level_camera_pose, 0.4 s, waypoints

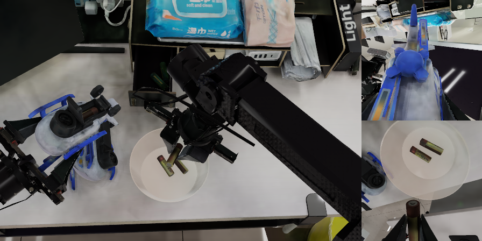R 25 692 286, -31 95 -7, 85 24 -46, 13. L -167 644 297, 70 2 72, -70 -16 69, 71. Camera 849, 4 89 45, 100 -5 0
R506673321469595493585524454013 L458661324570502572430484569071

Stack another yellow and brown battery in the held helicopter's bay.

R513655317445583491546521414000 L478667313586501551450483585031
